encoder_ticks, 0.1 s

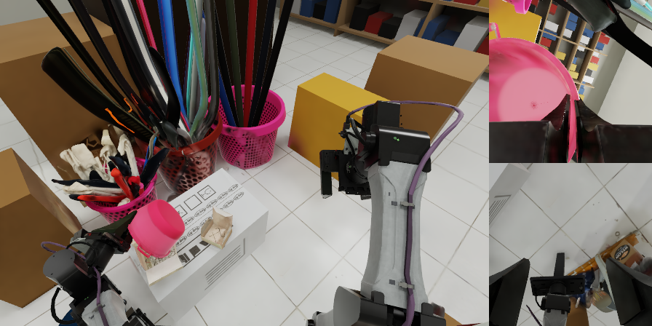R joints -11 85 111 -87 -4 -9, 271 -266 313, 48 -2 -88, -3 -100 1, 87. L joints 53 47 9 38 64 -113, 247 273 223, 98 -18 0, 7 39 92, 4. Camera -96 -39 796, 69 3 -72, 3 -100 0
1919,3011,3306,1054,1997,1947,87,2656,2588,2152,2481,2777,758,4

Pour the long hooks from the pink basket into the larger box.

1919,3011,3306,1054,1997,1947,87,2657,2598,2152,2479,2784,756,0
